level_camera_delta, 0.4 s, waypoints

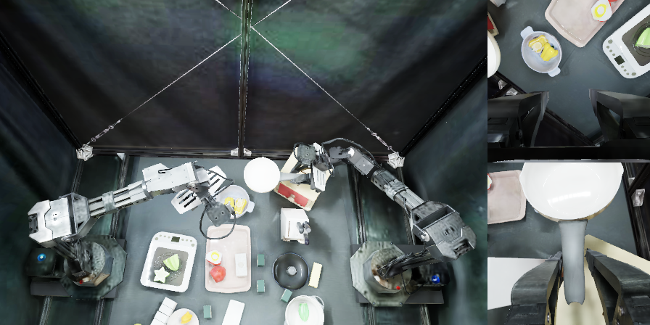R 185 1073 471, -70 71 2, 7 5 100, 23. L -90 972 363, 7 99 10, -77 12 -63, 46. Camera 1260, 2 90 44, 100 -2 0

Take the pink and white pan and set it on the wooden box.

R559500504497510502477 L496505495499500503501
